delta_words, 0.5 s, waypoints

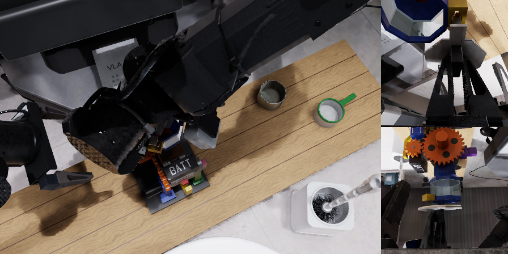R -180 534 170, 57 79 23, -40 2 92, 100. L -82 503 179, -23 97 1, -21 -4 -98, 10. Camera 912, 0 94 35, 100 0 0

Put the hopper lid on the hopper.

R near 1 tipaway 0 open 1 L down 7 near 1 ccw 1 close 10
